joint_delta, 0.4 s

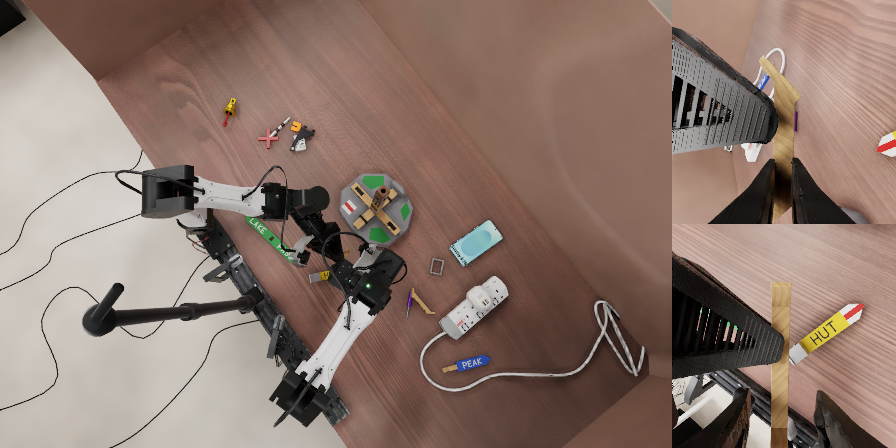R joints 20 87 73 -74 -28 -2, 224 -86 172, -12 44 -89, 31 -83 -46, 34. L joints -34 86 40 11 47 98, 245 -56 154, 8 -91 -40, -36 35 -87, 10. Camera 181 -132 1406, 8 12 -99, 81 -58 0

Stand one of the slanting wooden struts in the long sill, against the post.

R505499494509500506499 L500500500500500500490
